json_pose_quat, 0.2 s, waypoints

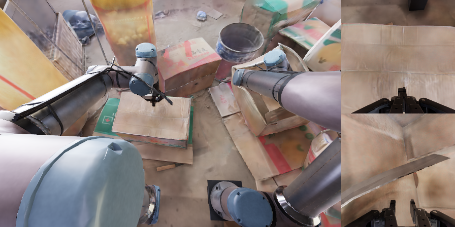R 584 -658 282, 3 -74 -67, 1 67 -74, 29. L 447 112 283, -16 1 -99, 8 100 0, 1. Camera 82 0 945, 42 3 -91, 3 -100 -1
{"right": {"position": [0.584, -0.658, 0.282], "rotation": [0.016, -0.002, 0.914, -0.406], "gripper": 0.029}, "left": {"position": [0.447, 0.112, 0.283], "rotation": [0.083, -0.040, -0.996, -0.004], "gripper": 0.001}}

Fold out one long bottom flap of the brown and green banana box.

{"right": {"position": [0.583, -0.641, 0.300], "rotation": [0.017, -0.002, 0.914, -0.406], "gripper": 0.000}, "left": {"gripper": 0.000}}
